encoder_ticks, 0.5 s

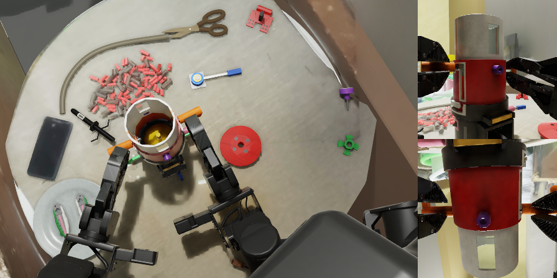R joints 7 -8 55 -87 59 63 -53, 381 -90 156, 95 -18 24, -24 4 97, 16. L joints -78 45 -142 -105 -15 22 58, 411 60 159, 61 -80 -2, 0 2 -100, 16. Camera 182 20 1005, 17 -13 -98, -61 -79 0
2132,1956,2676,1056,2715,2764,1443,16,1158,2564,429,850,1879,2297,2706,16

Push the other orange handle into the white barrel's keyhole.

2111,1967,2701,1069,2658,2803,1406,0,1155,2554,425,882,1875,2264,2710,0
